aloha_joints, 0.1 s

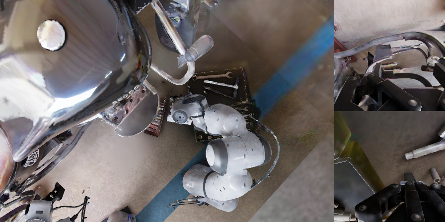R joints -58 22 34 -143 -111 162 118, 453 -398 -7, 33 -27 -91, 63 77 0, 0. L joints 4 -62 8 -160 3 126 6, 348 323 367, 47 1 -88, -2 100 0, 89. Camera 314 -201 1399, 8 -6 -100, -50 -87 1
[0.076, -1.089, 0.133, -2.793, 0.053, 2.194, 0.105, 1.00, -1.015, 0.384, 0.602, -2.494, -1.938, 2.822, 2.065, 0.00]

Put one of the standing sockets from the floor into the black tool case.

[0.076, -1.089, 0.133, -2.793, 0.053, 2.194, 0.105, 1.00, -1.023, 0.274, 0.614, -2.544, -1.821, 2.884, 1.975, 0.45]
